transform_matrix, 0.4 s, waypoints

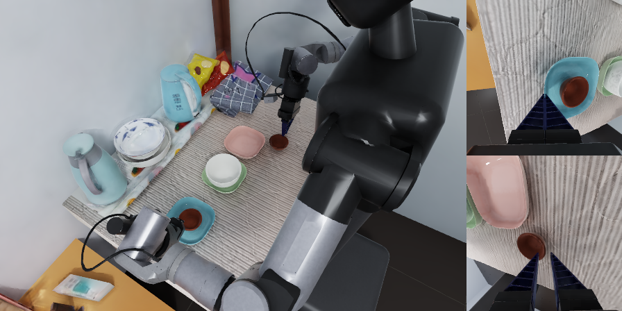R 235 -196 45, 0 35 -94, 0 -94 -35, 26. L 327 364 52, 17 -33 -93, 3 -94 34, 2. Camera 16 545 894, 31 -51 -80, -86 -52 0
right matrix: 1.000 -0.004 -0.001 0.235 -0.003 -0.938 0.346 -0.196 -0.002 -0.346 -0.938 0.045; gripper: 0.026
left matrix: 0.986 0.025 0.165 0.327 0.080 -0.940 -0.332 0.364 0.147 0.340 -0.929 0.052; gripper: 0.002

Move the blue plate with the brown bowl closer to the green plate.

right matrix: 1.000 0.005 0.000 0.236 0.005 -0.941 0.339 -0.189 0.002 -0.339 -0.941 0.027; gripper: 0.000
left matrix: 0.984 0.006 0.176 0.335 0.066 -0.940 -0.335 0.332 0.164 0.341 -0.926 0.029; gripper: 0.000
